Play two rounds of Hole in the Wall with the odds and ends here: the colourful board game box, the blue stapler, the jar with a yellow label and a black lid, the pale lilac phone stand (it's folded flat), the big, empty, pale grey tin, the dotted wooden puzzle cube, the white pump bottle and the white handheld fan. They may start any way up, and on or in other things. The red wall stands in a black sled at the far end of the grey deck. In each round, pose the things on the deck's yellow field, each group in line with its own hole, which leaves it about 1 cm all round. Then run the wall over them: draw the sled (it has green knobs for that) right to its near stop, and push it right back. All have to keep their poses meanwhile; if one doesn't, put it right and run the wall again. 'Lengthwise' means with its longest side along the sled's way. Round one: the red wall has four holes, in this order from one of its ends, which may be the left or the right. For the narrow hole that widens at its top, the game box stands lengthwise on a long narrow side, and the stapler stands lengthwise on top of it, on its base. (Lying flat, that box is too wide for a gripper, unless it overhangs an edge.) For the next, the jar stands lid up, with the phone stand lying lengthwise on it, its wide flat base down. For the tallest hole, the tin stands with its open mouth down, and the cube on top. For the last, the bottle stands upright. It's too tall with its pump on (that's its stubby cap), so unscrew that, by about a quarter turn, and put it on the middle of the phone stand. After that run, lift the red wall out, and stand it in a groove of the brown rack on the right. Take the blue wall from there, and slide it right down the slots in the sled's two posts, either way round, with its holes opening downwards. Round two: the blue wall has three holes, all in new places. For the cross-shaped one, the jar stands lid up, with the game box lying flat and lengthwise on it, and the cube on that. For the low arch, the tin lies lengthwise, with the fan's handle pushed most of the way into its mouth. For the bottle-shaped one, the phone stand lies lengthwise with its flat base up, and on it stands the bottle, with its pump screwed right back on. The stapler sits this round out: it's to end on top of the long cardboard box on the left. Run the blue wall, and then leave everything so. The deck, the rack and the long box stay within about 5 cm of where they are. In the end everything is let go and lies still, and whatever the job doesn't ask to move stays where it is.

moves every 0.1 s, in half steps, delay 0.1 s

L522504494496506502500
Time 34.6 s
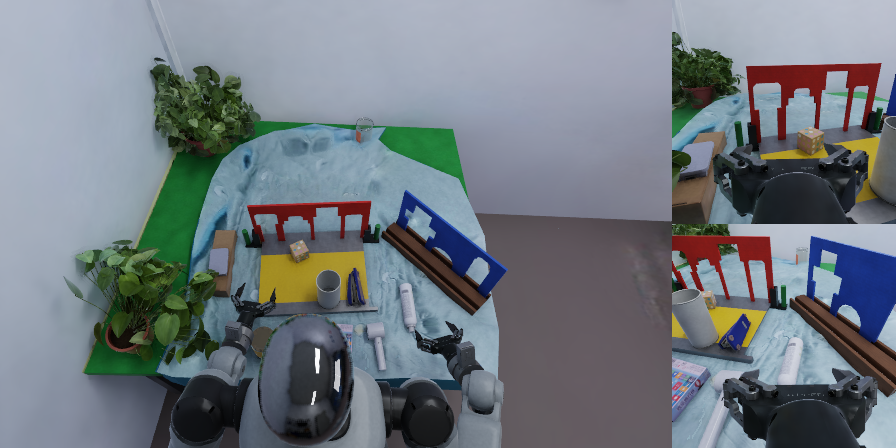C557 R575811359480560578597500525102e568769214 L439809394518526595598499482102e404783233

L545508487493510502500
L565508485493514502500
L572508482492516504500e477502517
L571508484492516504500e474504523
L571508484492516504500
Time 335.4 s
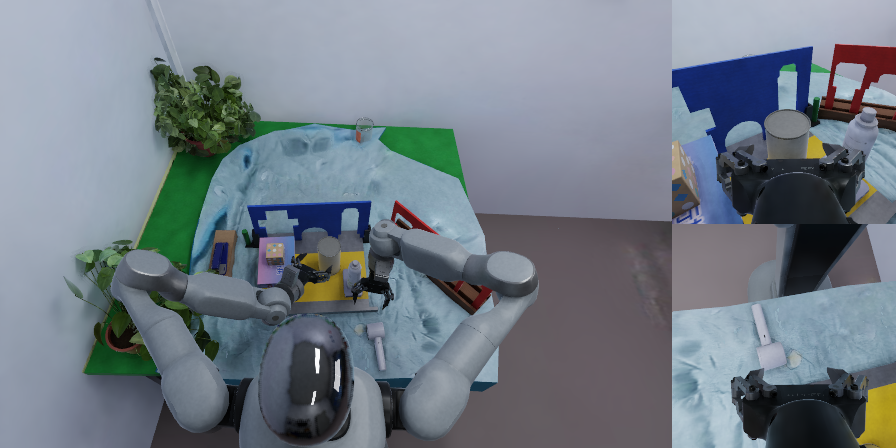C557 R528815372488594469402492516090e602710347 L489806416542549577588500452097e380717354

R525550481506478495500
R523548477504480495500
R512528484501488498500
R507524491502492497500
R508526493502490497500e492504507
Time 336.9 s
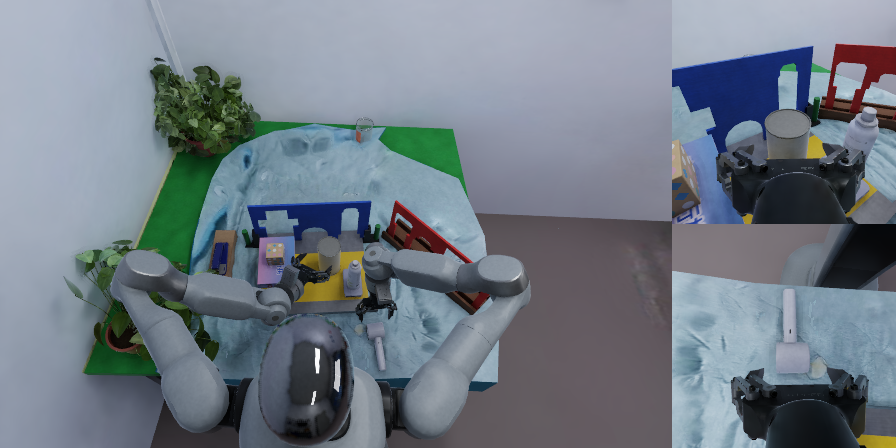C557 R535832368502597475401499488090e601716349 L489806416541549577588500453097e380717354

hold
hold
R503526492 L511512519
R504550485 L521524539
R504560478 L528532552
R503558482 L526536558
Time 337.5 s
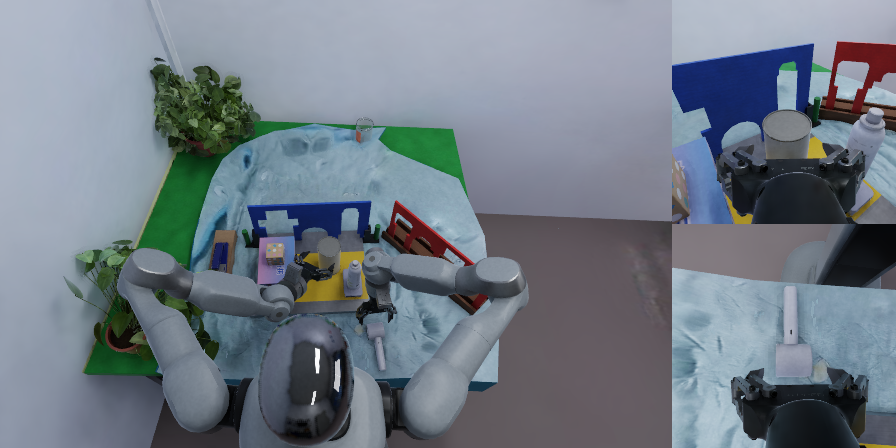C557 R535839366502597475401499488090e601720349 L492809420542549577588500452097e383719356

R503546487 L526534555
R501536488 L522532553e526532515
R499520494 L518524542e518530509
R500508497 L513520533
R502500501500500500494 L508510516499500502494
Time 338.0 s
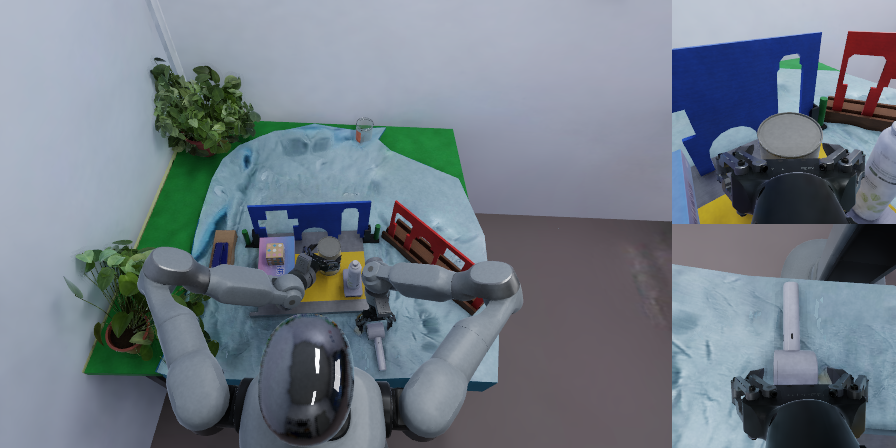C557 R536847363502597475401499488090e600725349 L497816432541549577588500453097e391726361

R502500501500500500494e494492505 L504504505499500502494
R502500501500500500488e494492505 L501500498500502500488
R502500504501500498488 L503500500500502500488
R500500503500500500488 L500500500500500500488
R499500502500500500488 L500500500500500500488
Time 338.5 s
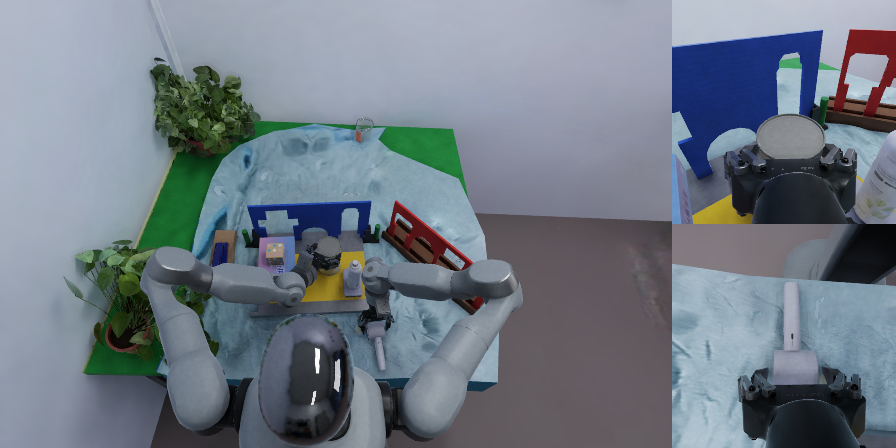C557 R536847363502597475401499488076e600724350 L498817433542549576588500452084e392727361

R502500501500500500488 L501500498500500500488
R500500500500500500488 L501500498500500500488
R502500501500500500488 L501500498500500500494
R502500501500500500488 L501500498500500500494
R502500501500500500488 L501500498500500500494
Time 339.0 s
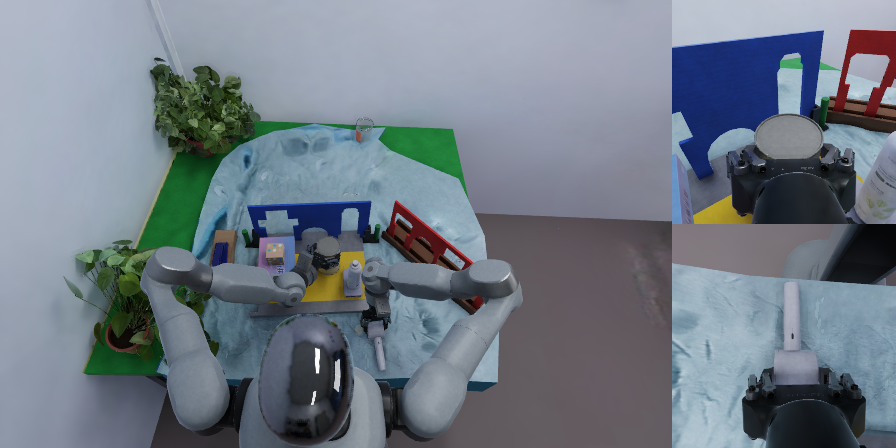C557 R536847363502597474401499487059e599724350 L498817433541549577588500453081e392727361

R500500500501502498488 L501500498500500500504
R500500500501502498494
R500500500500500500494
R500488500500500500494 L503492500
R500478500500500500504 L503484500
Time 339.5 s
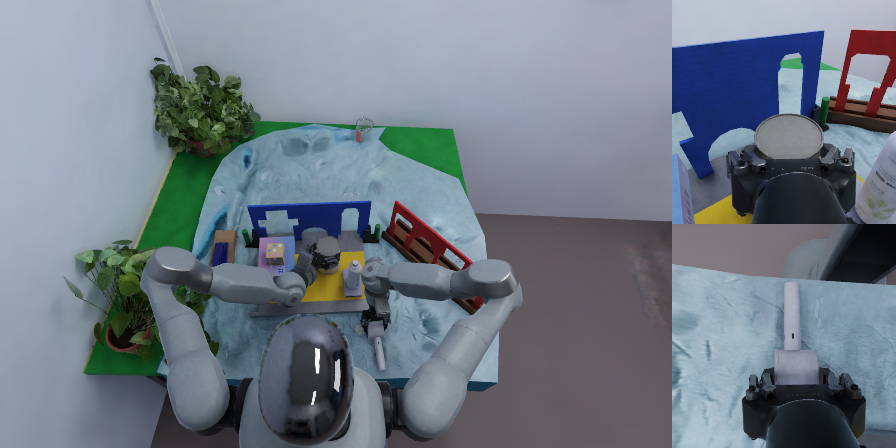C557 R536847363502597475401499488056e600723350 L498817433541549577588500453081e392726361

R500454503 L503464500
R502434504 L500448503
R501452506 L500460503
R501482506 L502484501
hold
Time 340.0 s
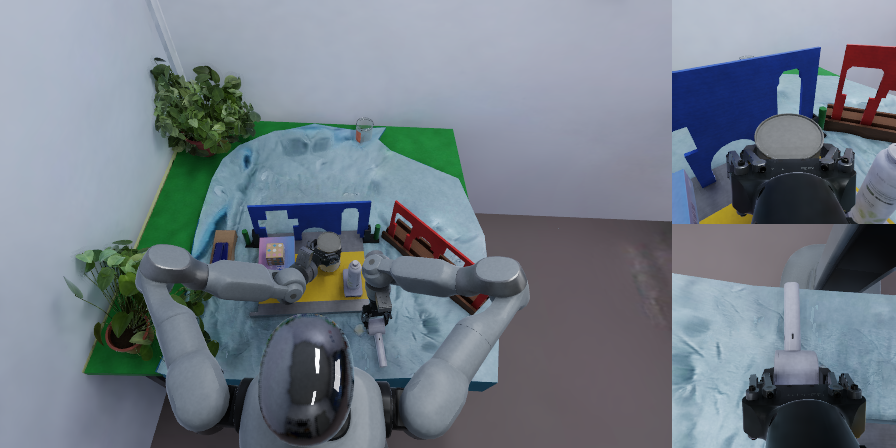C557 R535838364502597475401499488056e601718349 L498810433542549577588500453081e390723361

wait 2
R497498498500510500500 L496490499492494504500
R492496497500518500500 L495482496485488509500
R486494495500528500500 L504460495483482512500
R484492495500536500500 L501458488479478514500
R482492494500540500500 L498460483476478514500
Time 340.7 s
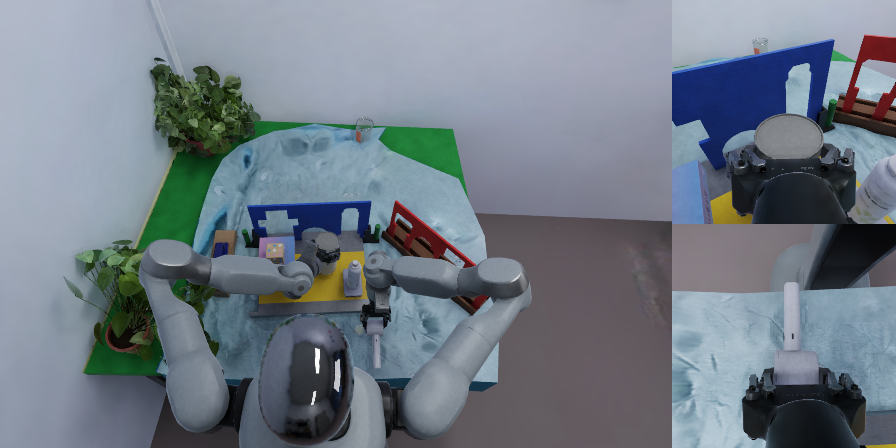C557 R534837362498597474400499504056e602718348 L496808432528561574593502463081e394718362

R484492495502540501500 L490468480476478514500
R483492492502538501500 L487484477478478516500
R483492492500538500500 L484496478477478517500
R482492491499538502500e522520479 L486512479475476516500e549502518
R481492492500538500500e524522476 L487516487478476516500e554504519
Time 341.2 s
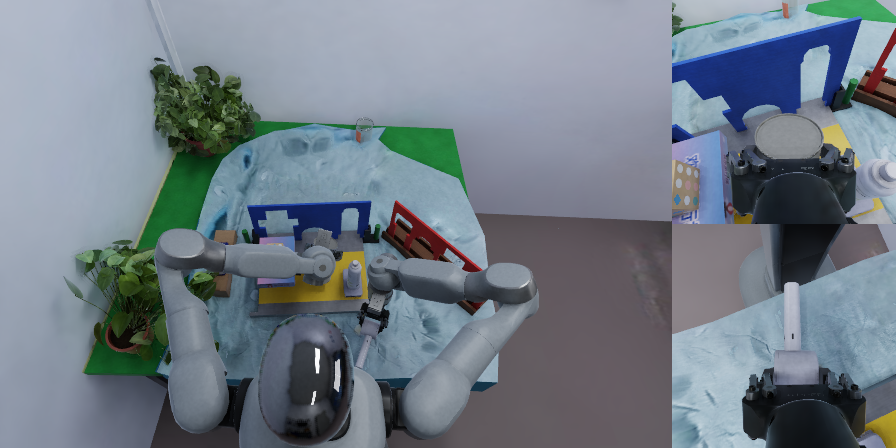C557 R530835361490597477408499538056e606719344 L492805424503580560598510482081e404713367

R483492489500540500500 L490530490475476516500
R480490490500538503500 L491534493475474516500
R482490491500538503500 L492534501475474516500
R482492491500538500500 L493536502475474516500
R482492491500538500500 L491536511483480512500
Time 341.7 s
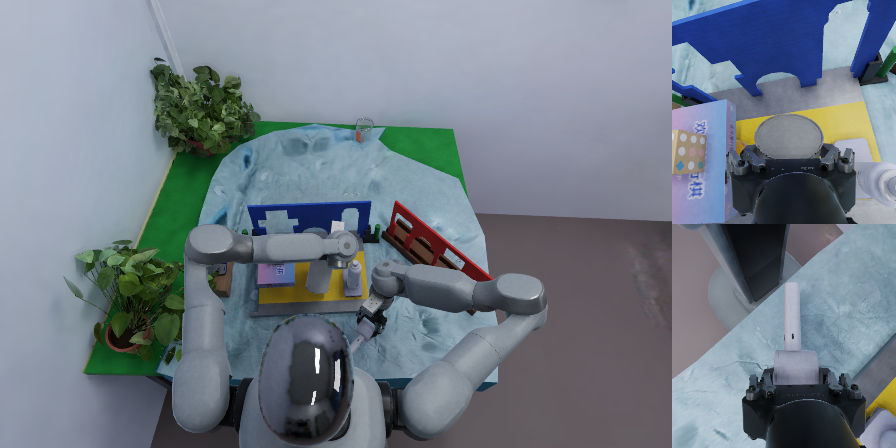C557 R526834359483597482425499566056e611722339 L489813420482589541598521498081e418715371

R482492491500538503500 L491538515489486507500
R482492491500540503500e519524472 L484538518495494504500
R482492491500540500500e517526475 L487536520e500540500
R479490488499538502500 L488530529e498542499
R480490490500536503500 L488528531
